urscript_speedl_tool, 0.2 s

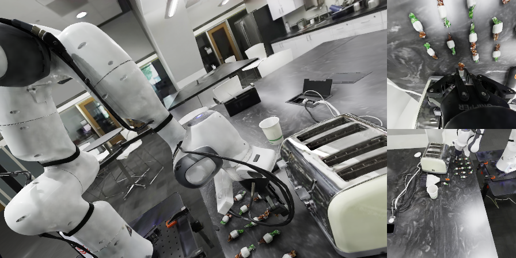R 30 453 401, 22 98 -2, 4 1 100, 21. Camera 512, -17 31 93, 88 47 0

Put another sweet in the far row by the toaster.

speedl(in_tool([0.015, -0.023, 0.058, -0.02, 0.01, -0.01]), a=5)
rq_move(255)
